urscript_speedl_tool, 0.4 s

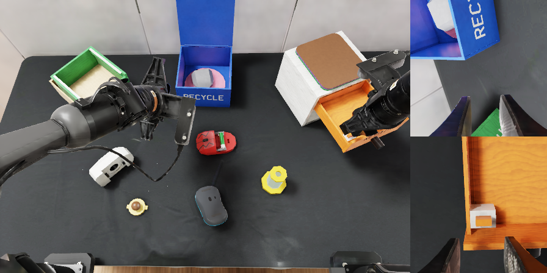R 301 548 289, -5 99 13, 92 0 39, 31. L -112 559 375, 10 80 59, -21 60 -77, 20. Camera 718, -3 90 44, 100 3 0

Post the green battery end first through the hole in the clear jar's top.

speedl(in_tool([0.000, 0.000, 0.000, 0.00, 0.00, 0.00]), a=5) # right
rq_move(173) # right
speedl(in_tool([0.091, 0.022, 0.000, -0.19, -0.03, 0.68]), a=5) # left
rq_move(207) # left
